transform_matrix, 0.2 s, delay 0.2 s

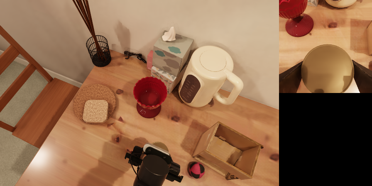R 428 -19 157, 71 -2 -71, -3 -100 0, 67. Camera 313 -6 784, 42 17 -89, 37 -93 -1
matrix: 0.707 -0.029 0.707 0.428 -0.018 -1.000 -0.024 -0.019 0.707 0.005 -0.707 0.157; gripper: 0.067

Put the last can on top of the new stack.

matrix: 0.707 -0.026 0.707 0.427 -0.017 -1.000 -0.020 -0.018 0.707 0.002 -0.707 0.156; gripper: 0.056
